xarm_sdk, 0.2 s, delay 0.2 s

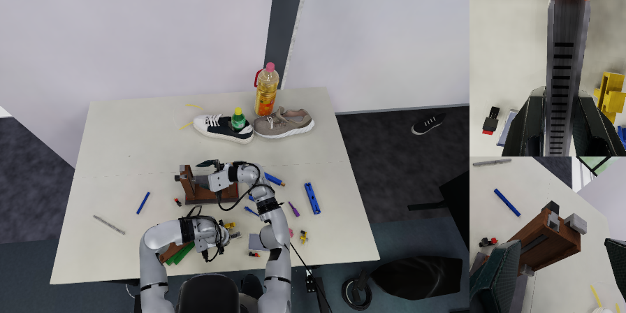R 394 45 246, 16 92 -36, 76 12 64, 60. L 233 -23 42, 6 -20 -98, 97 24 1, 16. Camera 36 -40 1035, 47 -3 -88, -5 -100 1
right.set_servo_cartesian([394.1, 45.4, 245.7, 119.5, -42.8, 149.0])
right.set_gripper_position(622)
left.set_servo_cartesian([232.9, -23.0, 42.5, 179.5, 11.8, 104.0])
left.set_gripper_position(166)

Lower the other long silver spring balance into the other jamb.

right.set_servo_cartesian([394.2, 45.3, 245.7, 119.4, -42.8, 149.0])
right.set_gripper_position(625)
left.set_servo_cartesian([232.6, -25.1, 47.1, 180.0, 12.2, 104.1])
left.set_gripper_position(0)
